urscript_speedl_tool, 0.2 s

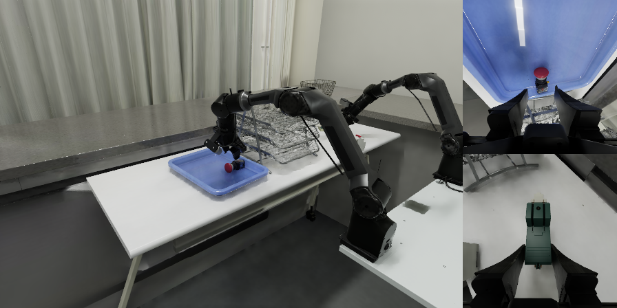R 546 403 1328, -62 78 3, -5 -8 100, 43. L -1 381 915, 11 91 41, -66 -25 71, 53. Camera 472, 0 39 92, 100 0 0

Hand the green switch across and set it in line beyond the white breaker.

speedl(in_tool([0.001, -0.001, 0.003, 0.02, 0.00, 0.02]), a=5) # right
rq_move(188) # right
speedl(in_tool([0.002, 0.006, 0.000, 0.00, 0.00, 0.00]), a=5) # left
rq_move(123) # left
